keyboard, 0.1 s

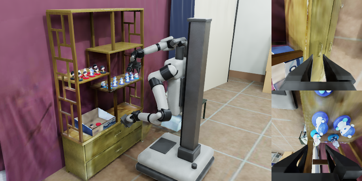R 3 581 2076, 19 93 33, -86 0 51, 53. L -99 947 1765, -36 73 57, 70 62 -35, 30. Camera 1115, 0 34 94, 100 0 0

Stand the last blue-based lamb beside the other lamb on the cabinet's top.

R> d2 f6 w1 k1 x1 L> d5 r16 w4 e1 l6 z5
